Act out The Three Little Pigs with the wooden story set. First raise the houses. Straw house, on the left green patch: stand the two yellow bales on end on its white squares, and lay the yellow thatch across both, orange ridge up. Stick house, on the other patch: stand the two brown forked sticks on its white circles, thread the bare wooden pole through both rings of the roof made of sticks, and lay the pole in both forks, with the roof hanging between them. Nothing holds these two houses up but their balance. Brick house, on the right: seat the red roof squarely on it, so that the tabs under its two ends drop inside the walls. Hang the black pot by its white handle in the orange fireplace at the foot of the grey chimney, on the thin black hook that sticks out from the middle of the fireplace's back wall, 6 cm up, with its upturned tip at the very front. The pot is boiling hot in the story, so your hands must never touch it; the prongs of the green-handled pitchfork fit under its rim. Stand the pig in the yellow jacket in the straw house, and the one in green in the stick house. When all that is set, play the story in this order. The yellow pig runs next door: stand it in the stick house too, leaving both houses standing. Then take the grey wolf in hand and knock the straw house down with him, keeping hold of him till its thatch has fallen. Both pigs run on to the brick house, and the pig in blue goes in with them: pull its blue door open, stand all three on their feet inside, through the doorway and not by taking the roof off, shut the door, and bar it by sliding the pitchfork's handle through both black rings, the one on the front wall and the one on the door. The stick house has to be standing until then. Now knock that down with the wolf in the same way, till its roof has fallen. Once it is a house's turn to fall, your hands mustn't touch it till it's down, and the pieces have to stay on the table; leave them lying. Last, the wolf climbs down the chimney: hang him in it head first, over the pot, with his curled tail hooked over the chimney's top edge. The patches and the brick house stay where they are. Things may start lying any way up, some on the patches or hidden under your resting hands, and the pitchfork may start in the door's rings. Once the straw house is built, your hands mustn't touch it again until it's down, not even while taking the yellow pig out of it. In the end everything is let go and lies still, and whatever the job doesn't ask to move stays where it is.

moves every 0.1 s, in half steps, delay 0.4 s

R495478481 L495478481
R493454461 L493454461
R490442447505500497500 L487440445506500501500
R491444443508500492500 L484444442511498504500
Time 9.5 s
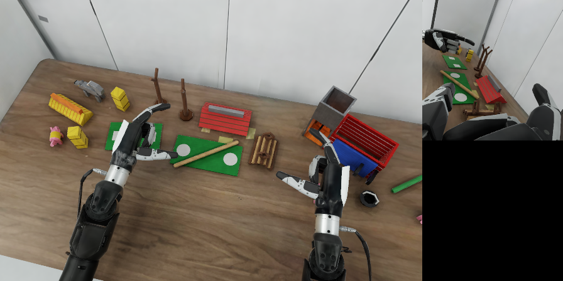C562 R550653326420495559557467575101e545675214 L477660342598491516482470594101e426677243

R497462435514502480500 L477464444521494510500
R504476429518504471500 L471478445530492514500
R511492424512508471477 L462490443528490516485
R515500423504512472477 L456496442523490517485
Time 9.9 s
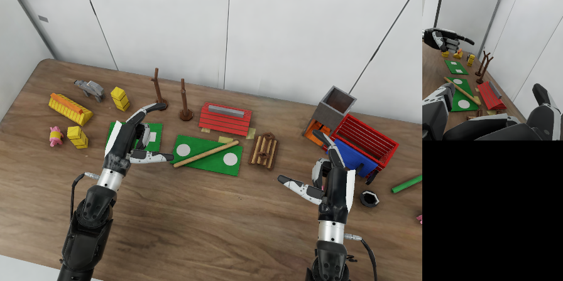C562 R548643318420495560557464574101e546676209 L474650334598491517481466592101e424678238

R515498431503512479491 L462498449516492515494
R514498435502510481483 L459498448512490516479
R514500437499510480481 L452496445510490518478e472496435
R515498433498510476492 L449494438510490518491
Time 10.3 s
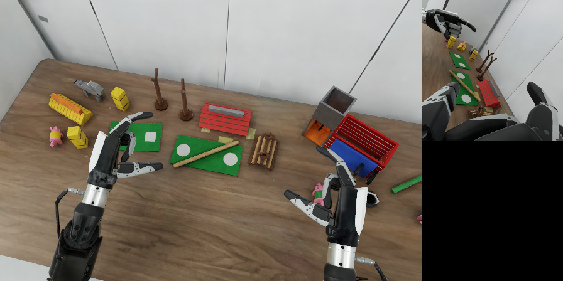C562 R548639305422506563551447568079e547676198 L468646324597497522480447582087e420678228

R512500454498508484500 L462498460505492513500
R512500454499506486492 L463500457503492514487
R513500450498506482491 L461498454504492518486
R513500448497506480500 L456498451504492518494
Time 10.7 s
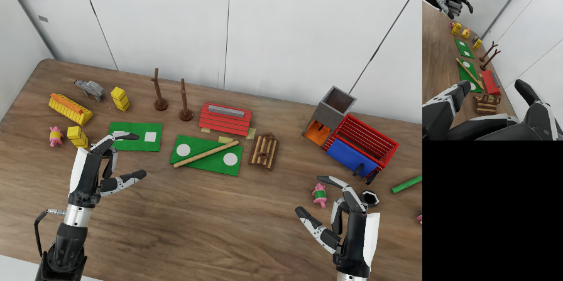C562 R550638293428517567546439565060e548675187 L460644314596506528481437576065e414678218

R512500456496506484500 L462500460502494516500
R508502473498504492500 L478502474500496510500
R505502478498504492500 L481500480500498508500
R505502478498504492500 L483500479500498508500
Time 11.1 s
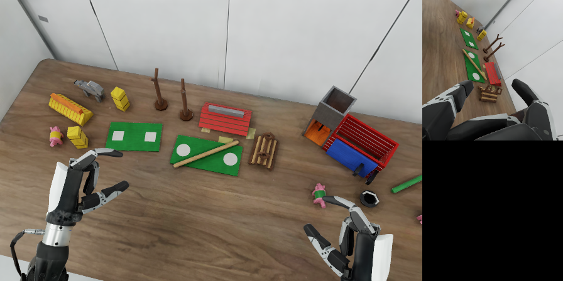C562 R551637285432525569541435564053e549673178 L454644306593514533484433573052e410676209

R507500478498504492500 L481500480502498508500
R508500480499504494500 L486500483499498506500
R507500484499502494500 L487502487499498506500
R505500485 L487500487499498506500
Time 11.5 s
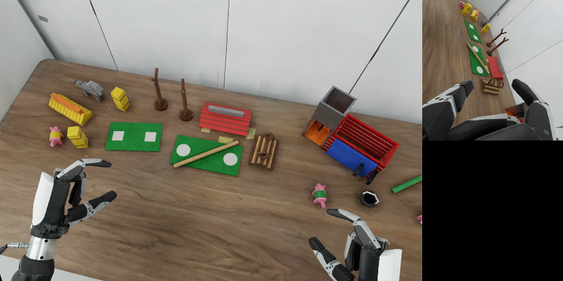C562 R552637280436530570538433564053e550671172 L450643302591520536487432572052e406674204

R505500487499502494500 L487502489499498506500
R505500485499502494500 L487500487
R506500488 L491502490499498504500
R505500495 L495502495
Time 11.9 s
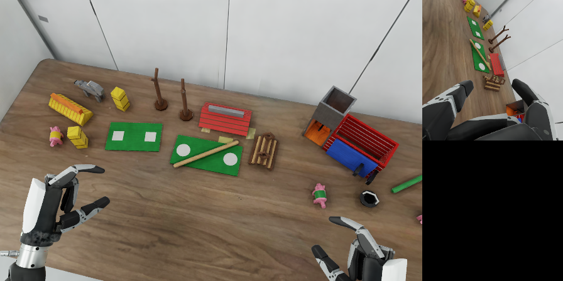C562 R552637277438533571537432564053e550670169 L447643299590523536489431571051e403672200

R503500497
Re490502502
hold
hold
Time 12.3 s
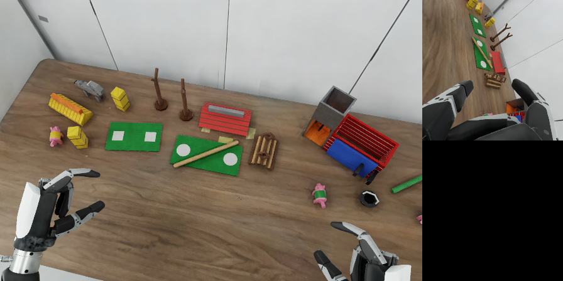C562 R552637275439535571535432564053e550669167 L446643297589525537490430571051e402671198

hold
hold
R517512512498506492500
R538520524494510483500 L498500500
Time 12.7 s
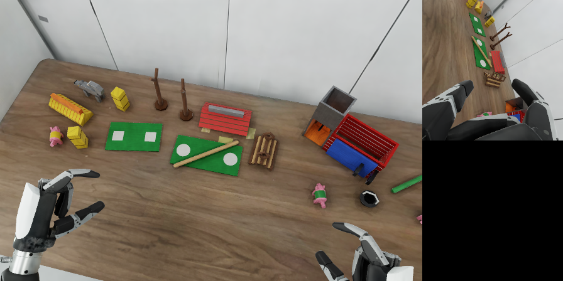C562 R553636275439535571535431564053e550669167 L446643297589525537490430571051e402671198

R555526534492514475500
R562524539493514471500
R550516531495510479500
R550516531495510479500
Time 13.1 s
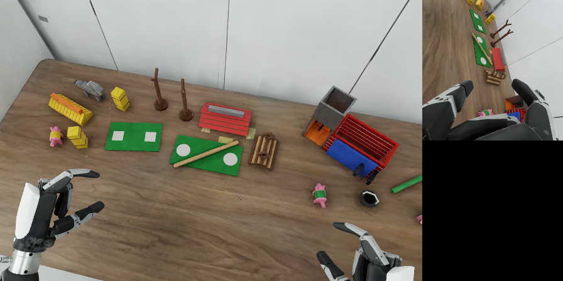C562 R555639277443539572534431564053e551669168 L446643297589525537490430571051e402671198

R558520536494510473500
R548516530495508479500
R550514531495508477500
R555516534493510471500
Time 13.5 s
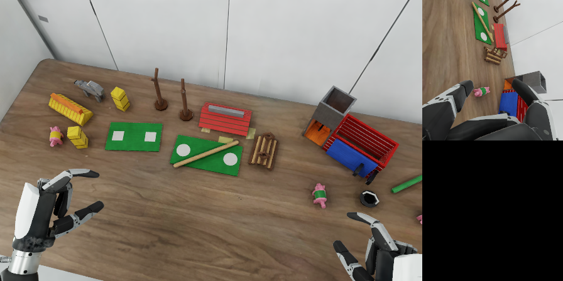C562 R566645283459554574526429566053e557669173 L446643297589525537490430571051e402671198

R546512530497508476500
R547510532497506476500
R554516537493506471500
R546512530495504479500
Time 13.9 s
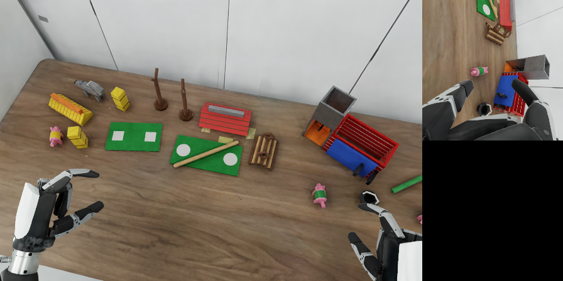C562 R575649288472563572519430568053e563668177 L446643297589525537490430571051e402671198

R544512531495504477495
R551518535491506469495
R542510529493504479500
R544508531495502477500 Le510504500
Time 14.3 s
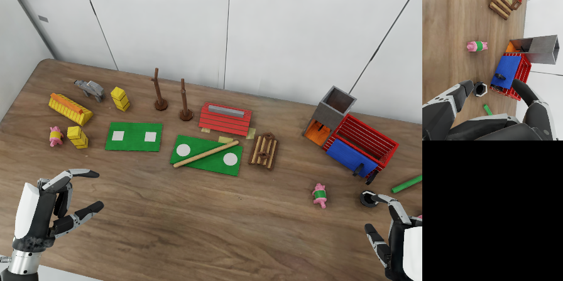C562 R584653294485570570511430571053e569667182 L446643297589525537490430571051e402671198

R551516535491504469500 Le512504499
R540512530493502477500
R540510532493502477500e541476527
R551516535489502470500e547470532
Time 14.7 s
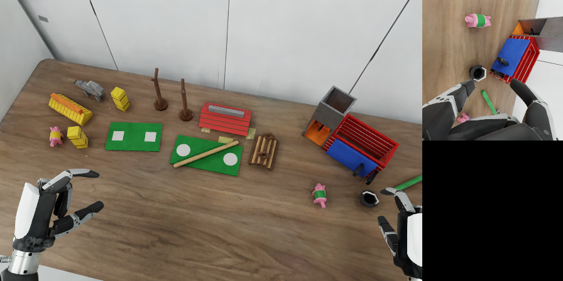C562 R593658299503576565500435576048e575664187 L445644298589526537490431571051e402671198

R542510529491502478500
R544510531491502478494
R549516536487502470494
R539510528491502479500
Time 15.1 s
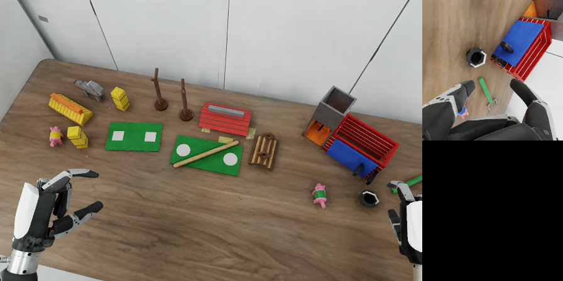C562 R600662304515579560491441580048e581662191 L445643298589526537490431571051e403671198

R538508530491500479500
R545516535485500471500
R552524539480498468500
R550522540478498468500e539458553
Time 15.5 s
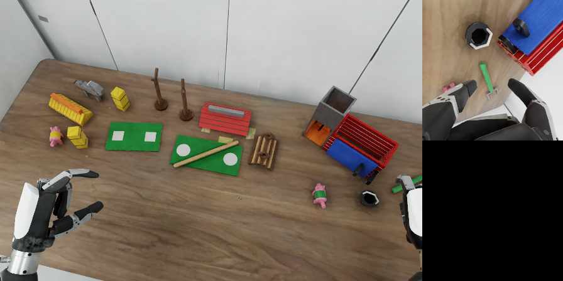C562 R609667309530580552484450585042e587657198 L445643297589526537490431571051e403671198

R548520538479496470500e537456551
R541514534479496472500
R531506526487498480500
R521506522488496484500
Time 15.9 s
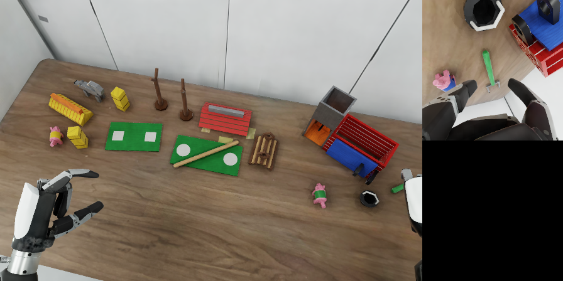C562 R617673314544579542475465590042e591653204 L445643297589526537490431571051e403671198

R519510518486496485500
R516508517487496487500
R512502516491496488500
R509498512494498491500e514476517
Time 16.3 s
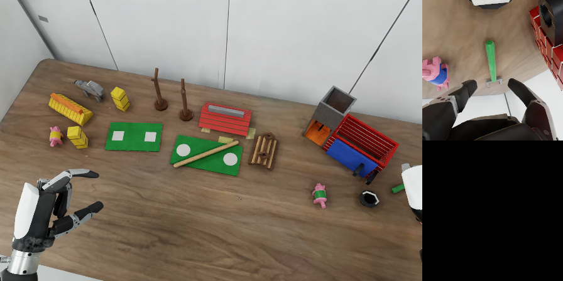C562 R623677318555577534470480593042e595648211 L445643297589526537490431571051e403671198

R509500510494498493500e516476515
R512502509491496490500
R512504509489496490500
R511502512491496490500 Le510504500
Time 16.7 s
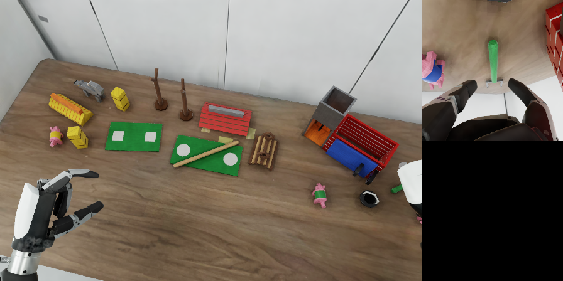C562 R625680320559575529466490594042e596645215 L445643297589526537490431571051e403671198

R507496511497498495500 Le510504500
R502492508
R499492504
R499494504
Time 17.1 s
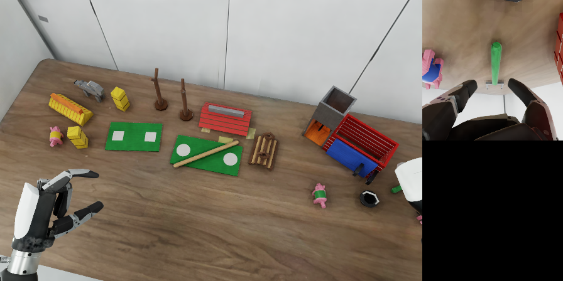C562 R627683321563573525465498593042e598642218 L445644297589526537491431571051e403671198

R500496502
R500496502
R500496502
R500496502
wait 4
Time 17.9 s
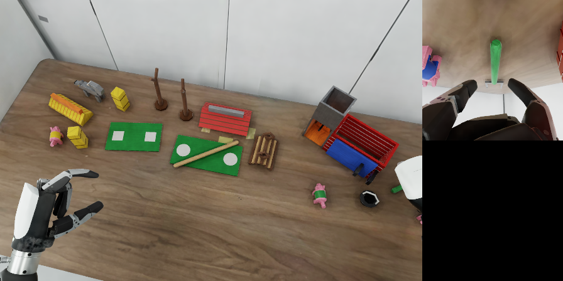C562 R627682322564573525465499594042e598641219 L445643297589526537490431571051e404672198

R505516503
R510528506
R513528503
R505526505
R506520507
R506518507
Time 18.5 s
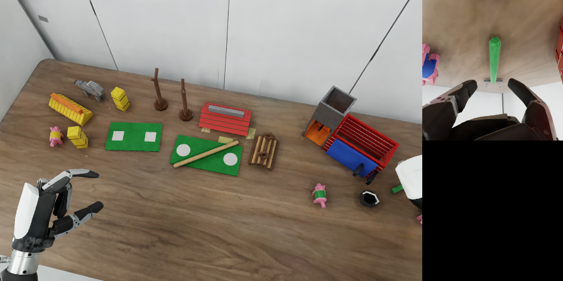C562 R629683322564573526464499593042e598641220 L445643297589526537490431571051e404672198

R505518505
R505516505
R505512505500500498477
R506508507500500498477
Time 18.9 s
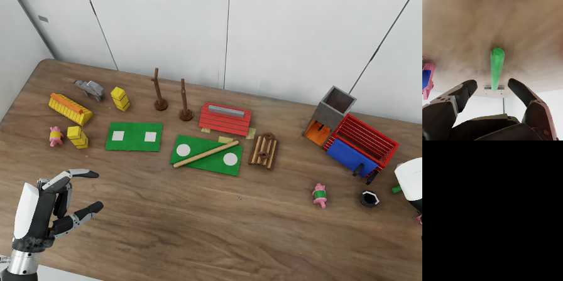C562 R630688323564573525464499593042e596642223 L445643297589526537490431571051e404672198

R505508503500502500492
R503506503
R502506501500500500485e503492505
R502506500498500500484e503492505
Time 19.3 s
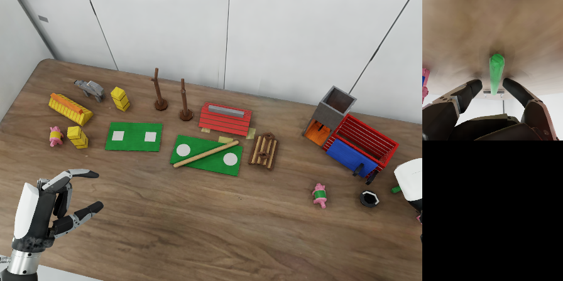C562 R631689323564573526464499593016e595642225 L445643297589526537490431571051e404672198

R501508498498500499494
R500508498498500499494
R501506498498500500494
R503506495
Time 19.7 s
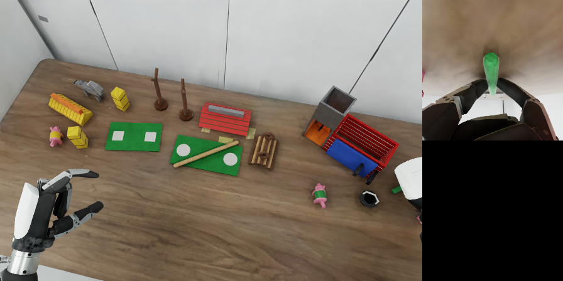C562 R631689324564573526464498593010e595642226 L445643297589526537490431571051e404672198

R501506496
R499506496
hold
hold
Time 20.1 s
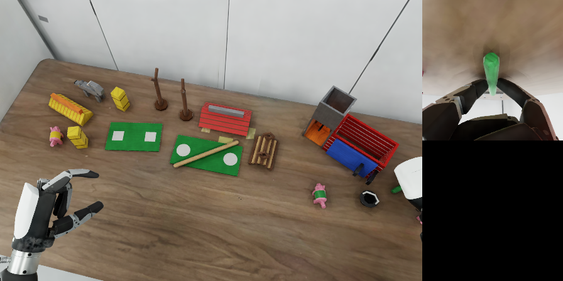C562 R631689324564573526464498593010e596641226 L445643297589526537490431571051e404672198

R500480500 L502498500
R500460500 L502498501
R494446493506502499494
R493442487514504497494
R476452467517504502494
R463462449518506506494
R462468443518506506494
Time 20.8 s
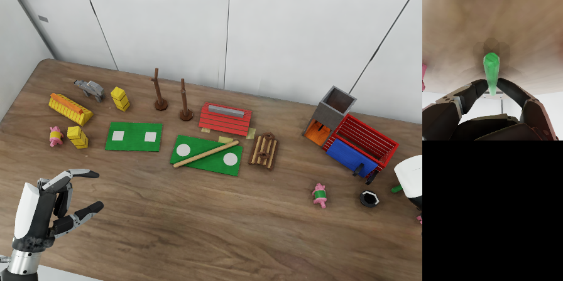C562 R630685324564573526464499593010e597641223 L446643297589526537490430571051e404672198

R455480441512504507494
R449488438506502507494
R445488439504502507494
R465492457
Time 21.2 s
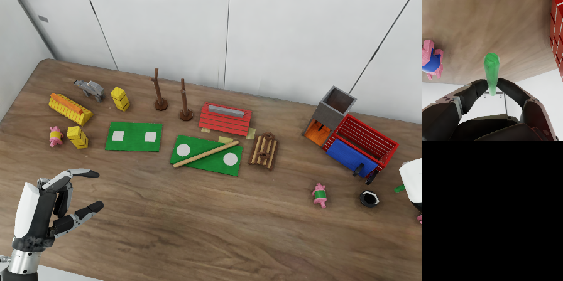C562 R625676318564570532467487593010e599642211 L446643298589526537490430571051e404672198

R462498460
R455498455
R441498448498500499494
R458500462
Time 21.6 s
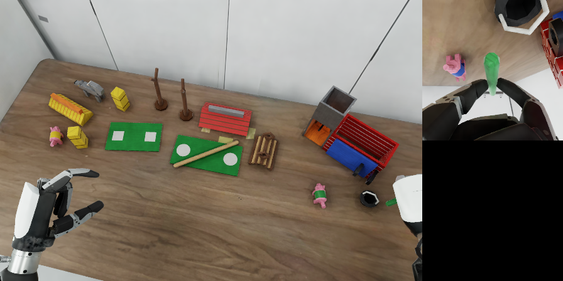C562 R615673309561572534468483593010e599644199 L446643298589526537490430571051e404672198

R457502465e477522464
R451504458496500501494e473528461
R435508451495500503494 Le510502498
R453506466 Le512504497
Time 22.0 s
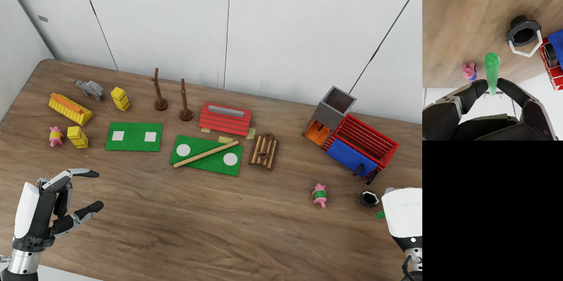C562 R606673301561572533468484593010e597646192 L445643298589526537490430571051e404672198

R453508468497498505494
R448508463497500505494
R436510455495500505494e463528465
R452510470497500505494e467526475
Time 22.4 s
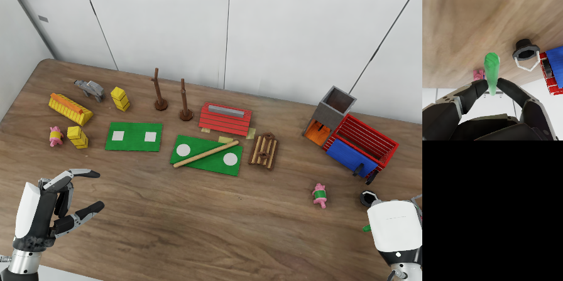C562 R597674294561572531468487594010e593649186 L446643298589526537490431572051e405672198

R450512471496498507494
R447514467494496508494
R436516462492494508494
R453514474496494507494
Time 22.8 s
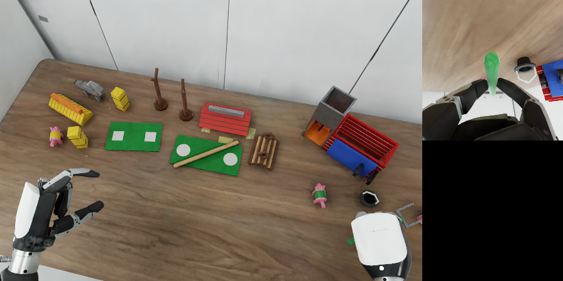C562 R588676288559575530467489594010e590652181 L446643298589526537490431571051e406672198

R457514483495488505494
R458516489492482502494
R457516492492480502494
R468510493496484501494
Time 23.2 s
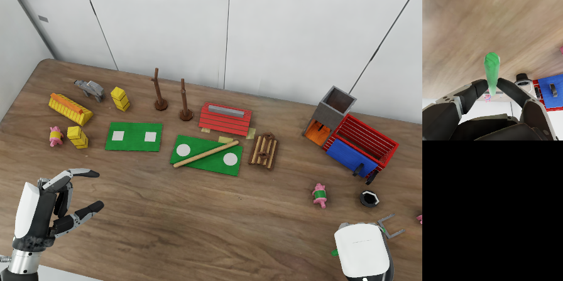C562 R579679282556578528465492593010e587653178 L446643298589526537490431571051e406672198

R478506503498482500494
R481508508498478499494
R490508511497480497494
R494502512497484497494
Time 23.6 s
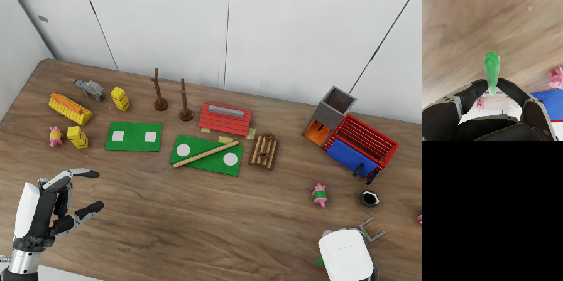C562 R571682281551580530454496589010e588652177 L446643298589526537490431571051e406672198

R497500513500486498494
R497500515501486498494
R500504516500486498494
R501504514500488498494
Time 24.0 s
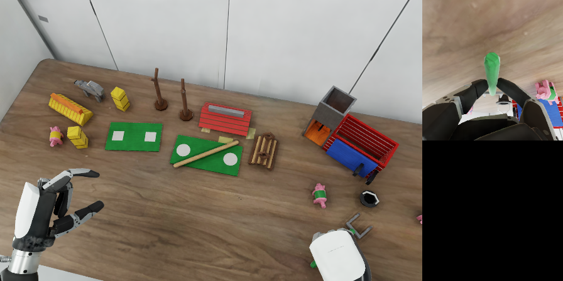C562 R568684281549580534444499583010e590650179 L446643298589526537490431571051e406672198

R503498512501492498494
R501494506
R499494504
R499494502
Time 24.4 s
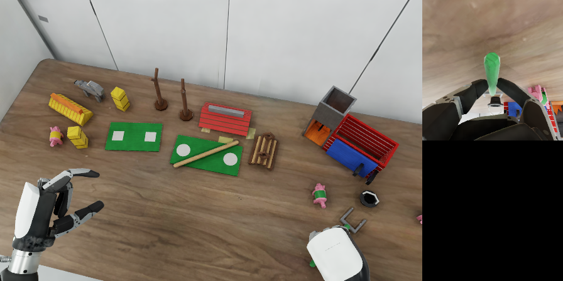C562 R568686283547580538437500578010e592649181 L446643298589526537490431571051e406672198

R499494502
R499496502
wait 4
R506504507502500501494
R513508511505500503494
R520510514504502501494
R522508515504504501495
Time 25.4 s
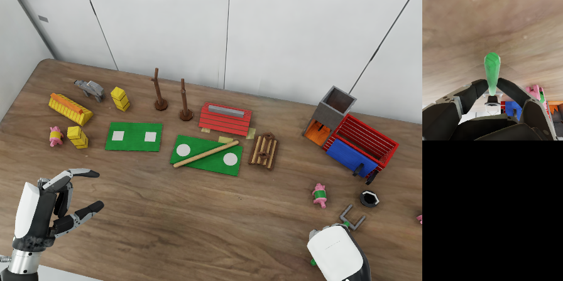C562 R568686284547579539436500577010e593648182 L446643298589526537490431571051e406672198

R521504518
R521502518
R521500518
R521500518
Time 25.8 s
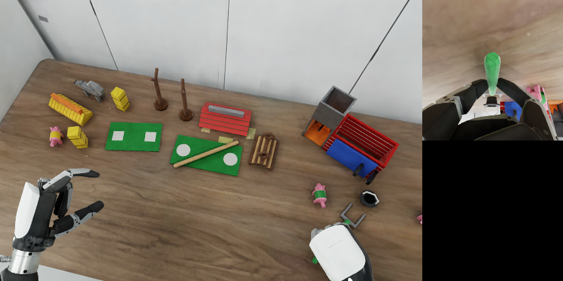C562 R570687286545579541435497576010e593648182 L446643298589526537490431571051e406672198

R521500518e515488519
R521500518e515486519
R523500517
R521500518
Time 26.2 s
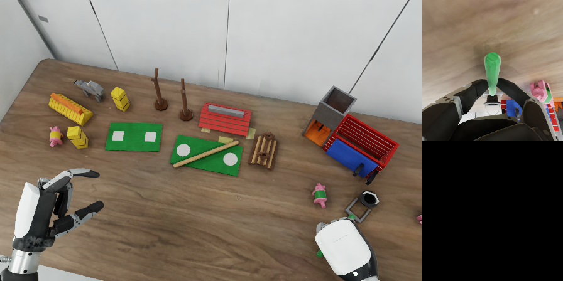C562 R573687289545579542436496577010e594648185 L446643298589526537490431571051e406672198

R518500516
R518500514500500498495
R510500508503500495495
R505500503505500495495
